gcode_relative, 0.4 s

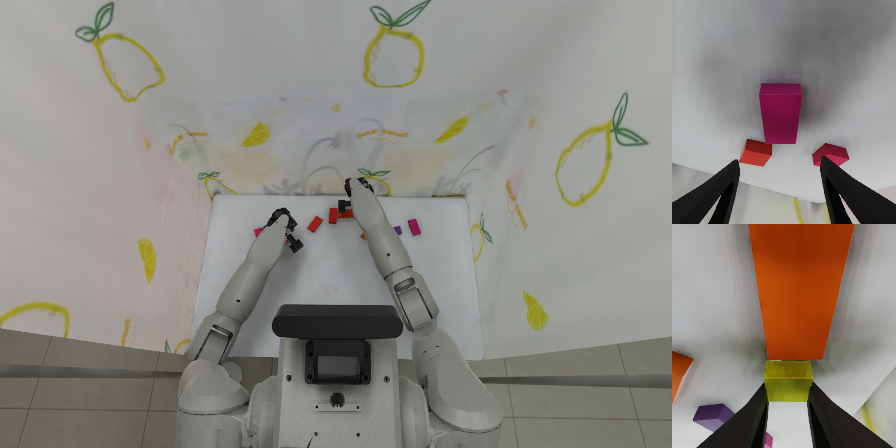R 656 -116 19, -1 -28 -96, 100 0 -2, 29. L 577 223 52, 25 23 -94, -66 75 0, 63. Camera 72 -6 1290, 39 2 -92, 1 -100 -1

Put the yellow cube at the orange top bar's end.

T1 G91 G1 X-0.4 Y-1.0 Z-1.0 A0.0 B0.0 C0.0 S0.0
T2 G91 G1 X-1.4 Y-1.5 Z-1.2 A0.0 B0.0 C0.0 S63.2
